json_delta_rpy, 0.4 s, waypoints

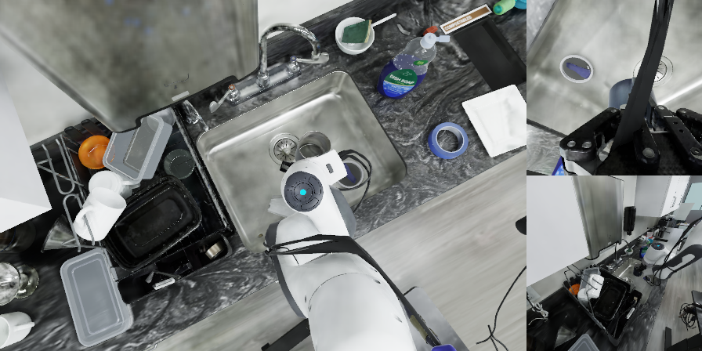R 611 -207 71, 20 -31 -93, 81 59 -2, 15. Camera 491 14 975, 19 -12 -97, -56 -83 0

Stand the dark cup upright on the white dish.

{"arm": {"position": {"x": -56.1, "y": -95.6, "z": 72.0}, "rotation": {"roll": 0.6, "pitch": -1.2, "yaw": -14.5}, "grip": 0.00}}
